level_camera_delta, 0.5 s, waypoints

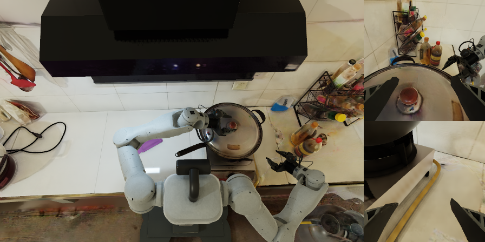R 543 1124 396, -42 55 72, 86 1 50, 82. L 264 898 488, 91 40 15, 19 -7 -98, 82. Camera 1276, 1 87 48, 100 -1 0

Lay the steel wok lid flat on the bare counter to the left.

L480554517502492523500
